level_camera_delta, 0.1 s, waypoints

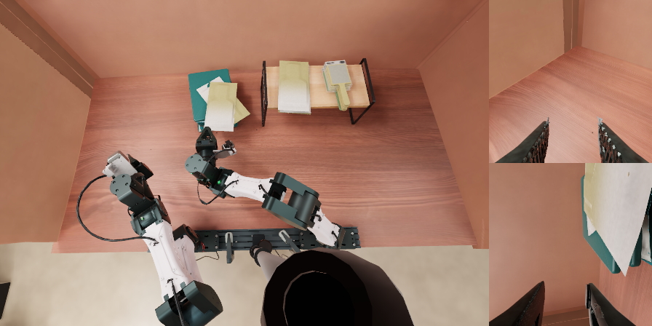R -148 722 353, -8 13 99, -5 99 -13, 32. L -400 677 230, -58 28 77, 80 0 60, 39. Camera 900, -2 95 31, 100 2 0

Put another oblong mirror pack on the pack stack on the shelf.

R521574513514517491501 L500501501501500500501
